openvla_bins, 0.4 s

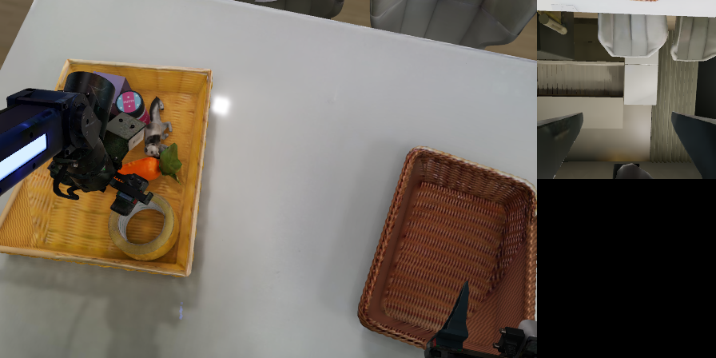R 269 137 600, 19 -82 54, -98 -17 9, 84. L -244 23 810, -3 37 93, -89 -44 15, 58. Camera 895, 0 -35 -94

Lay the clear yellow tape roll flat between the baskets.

128 128 128 128 128 128 255 128 127 134 120 125 130 173
